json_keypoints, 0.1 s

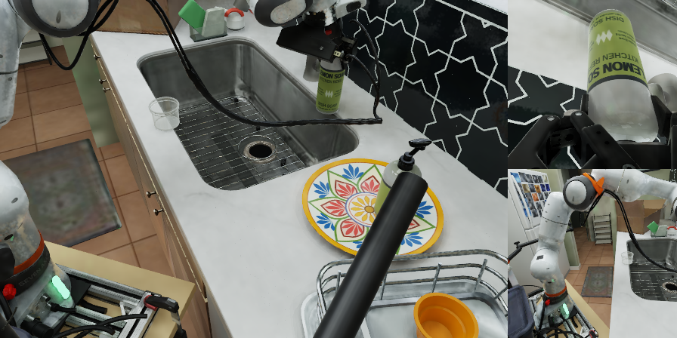R 478 642 405, 16 47 -87, -94 33 0, 61. Camera 592 -307 884, -24 71 -67, 95 32 0
{"arm": {"points": [458.0, 585.9, 509.0, 515.7, 628.9, 404.9, 439.6, 655.6, 405.0]}}

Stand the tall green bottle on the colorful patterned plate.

{"arm": {"points": [457.2, 584.0, 549.7, 496.1, 633.5, 445.5, 457.4, 647.1, 445.6]}}
